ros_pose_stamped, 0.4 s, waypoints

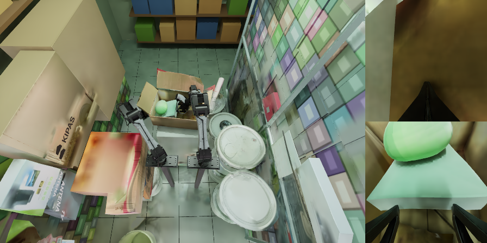R 455 56 941, -3 74 -67, 99 -9 -14, 73. L 409 272 918, 50 -76 -42, -6 -51 86, 0. Camera -313 -41 2060, 49 4 -87, 5 -100 -2
right_pose: {position: {x: 0.4547, y: 0.0556, z: 0.9411}, orientation: {x: -0.693, y: -0.596, z: -0.251, w: 0.318}}
right_gripper: {position: 0.0729}
left_pose: {position: {x: 0.4094, y: 0.2718, z: 0.9180}, orientation: {x: 0.836, y: 0.101, z: 0.242, w: 0.482}}
left_gripper: {position: 0.0000}

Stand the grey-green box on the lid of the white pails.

right_pose: {position: {x: 0.4544, y: 0.0554, z: 0.9315}, orientation: {x: -0.566, y: -0.725, z: -0.312, w: 0.240}}
left_pose: {position: {x: 0.4091, y: 0.2599, z: 0.9168}, orientation: {x: 0.830, y: 0.108, z: 0.228, w: 0.497}}
